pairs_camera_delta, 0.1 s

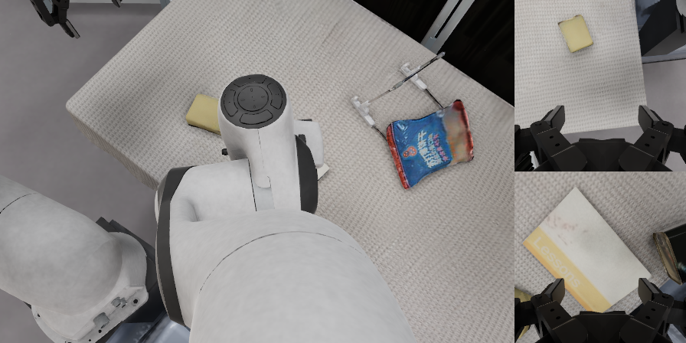R 13 14 753, 5 27 96, 6 96 -27, 85. L -279 -266 730, 19 49 85, -70 67 -23, 85. Camera 828, 0 -33 -94

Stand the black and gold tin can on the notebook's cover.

R: position x=+12 y=+65 z=-32 rotation rx=+2.4 ry=-8.2 rz=-9.6 grip=+1 | L: position x=+0 y=+0 z=+0 grip=+1
